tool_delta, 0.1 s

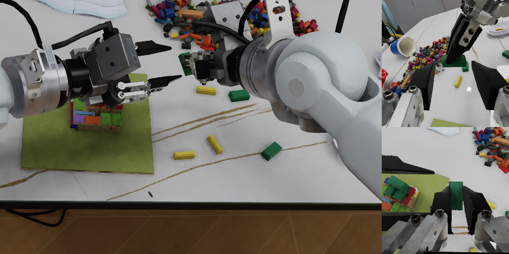R 167 726 672, -33 70 63, 89 2 45, 15. L 137 722 654, 85 18 49, 41 34 -84, 44. Camera 854, 18 78 59, 97 -23 0

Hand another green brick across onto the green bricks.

R504499498500501500485 L499499499500500500501
